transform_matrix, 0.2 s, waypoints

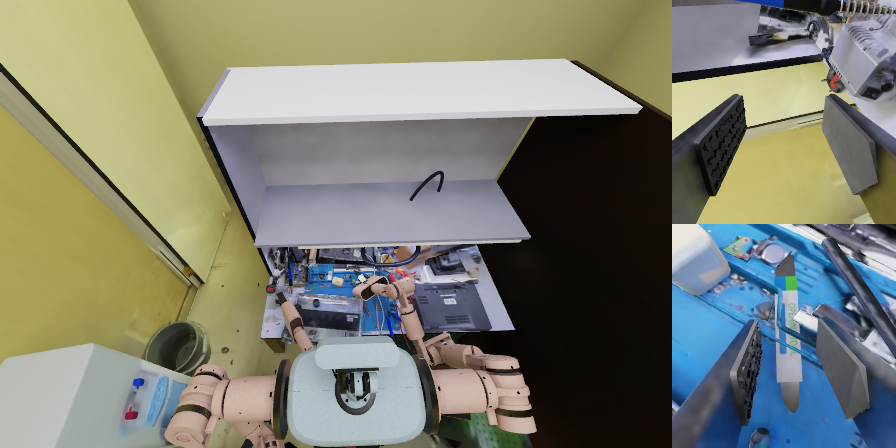R 504 -77 30, 49 32 -81, 54 -84 -1, 35. L 389 283 156, 82 49 -28, -29 -5 -96, 50. Camera -66 37 1241, 63 -1 -78, -3 -100 -1
right matrix: 0.689 0.536 0.487 0.504 0.431 -0.844 0.320 -0.077 0.583 -0.011 -0.813 0.030; gripper: 0.035
left matrix: 0.485 -0.290 0.825 0.389 -0.869 -0.050 0.493 0.283 -0.102 -0.956 -0.276 0.156; gripper: 0.050

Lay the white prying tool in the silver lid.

right matrix: 0.690 0.537 0.486 0.503 0.434 -0.844 0.316 -0.078 0.580 -0.007 -0.815 0.021
